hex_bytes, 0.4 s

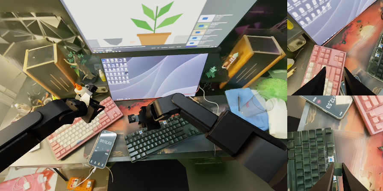R -17 572 184, -49 86 -9, -27 -5 96, 14. L -191 492 242, 41 77 49, 77 0 -64, 31. Base. Camera 655, -1 86 51, 100 1 0

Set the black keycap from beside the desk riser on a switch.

8486CE84B8AB8486BFE30800800800800800800AC3800800800
